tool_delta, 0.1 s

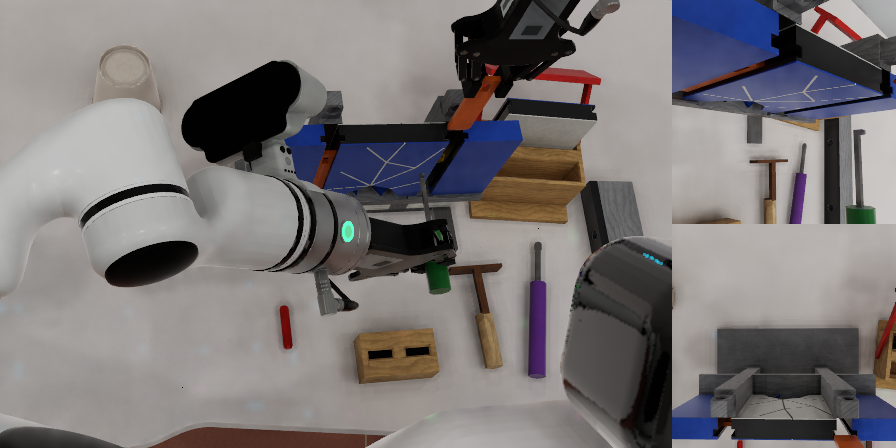R 222 561 376, 0 100 0, 99 0 13, 19. L 197 652 262, 68 70 23, 71 -70 8, 17. Camera 860, 17 90 40, 98 -18 0

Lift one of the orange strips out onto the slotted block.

R474499511500500500481 L505477492500500499483
